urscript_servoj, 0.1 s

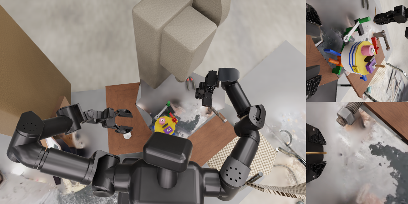R joints -69 -35 69 -57 32 -63 75, 497 -228 56, -3 2 -100, 11 99 2, 4. L joints 18 121 -25 -127 58 -28 -27, 279 180 182, 7 -81 -58, -100 -9 1, 55. Camera 20 58 1302, 32 1 -95, 6 -100 1
servoj([-1.2067, -0.6101, 1.2092, -0.9909, 0.5587, -1.1063, 1.3073]) # right
rq_move(243) # right
servoj([0.3207, 2.1114, -0.4410, -2.2132, 1.0097, -0.4802, -0.4751]) # left
rq_move(86) # left

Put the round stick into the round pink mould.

servoj([-1.2214, -0.6944, 1.2028, -1.1352, 0.2356, -1.0156, 1.5376]) # right
rq_move(255) # right
rq_move(85) # left
